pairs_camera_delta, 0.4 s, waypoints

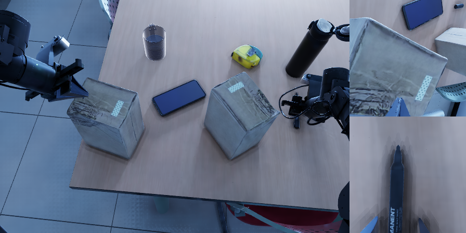R 400 -17 852, 0 7 100, 97 22 -1, 36. L -208 -53 602, 54 22 81, 83 -31 -46, 0. Camera 758, 1 -46 -89

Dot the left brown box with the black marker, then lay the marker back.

R: position x=+2 y=+4 z=+5 rotation rx=-0.3 ry=+0.5 rz=+0.4 grip=-36 | L: position x=+0 y=+0 z=+0 rotation rx=+0.0 ry=+0.1 rz=+0.0
